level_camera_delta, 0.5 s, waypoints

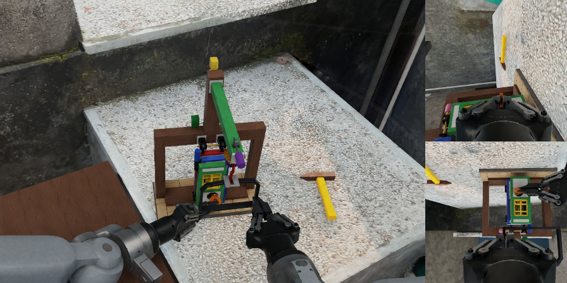R 127 661 532, -17 28 94, -98 0 -18, 5. L 59 787 617, 75 18 64, -20 98 -3, 6. Camera 869, 5 69 72, 100 -7 0

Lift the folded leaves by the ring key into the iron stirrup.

R501498500498499500495 L500499498498500499494
